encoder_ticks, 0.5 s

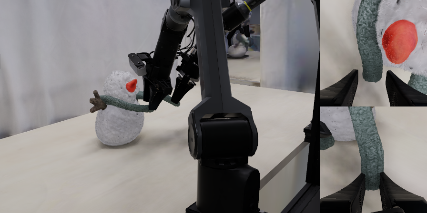R joints 27 106 -64 18 26 -16, 376 -82 110, 35 32 -88, 50 -86 -12, 19. L joints -45 122 -97 18 60 -112, 384 26 120, 32 6 -95, 83 -49 25, 40. Camera -272 784 370, 61 -75 -26, -77 -63 0
2350,3254,1321,2248,2346,1871,19,1539,3432,947,2256,2726,769,40

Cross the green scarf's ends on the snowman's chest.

2350,3254,1321,2248,2346,1871,0,1549,3227,1170,2278,2652,914,40
